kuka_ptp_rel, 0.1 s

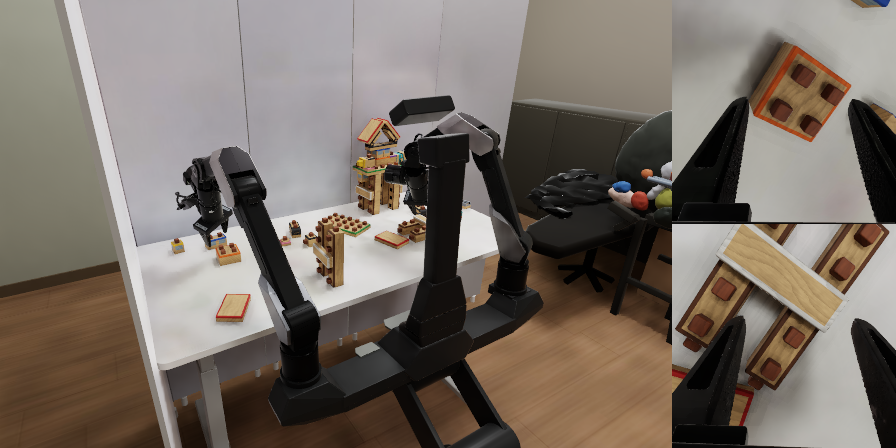R joints 27 112 -77 55 -32 82, 308 -272 89, 21 -48 -85, -82 -56 11, 62. L joints 8 129 -111 48 -9 -25, 477 370 85, 37 -11 -92, 46 -84 28, 63. Camera -638 602 613, 79 -45 -41, -49 -87 0

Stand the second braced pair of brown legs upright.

R: PTP_REL {A1 0.48, A2 0.74, A3 -0.40, A4 0.47, A5 -0.33, A6 1.30}
R: GRIP(63.6)
L: PTP_REL {A1 0.24, A2 0.46, A3 0.07, A4 -1.38, A5 0.34, A6 0.64}
L: GRIP(63.2)
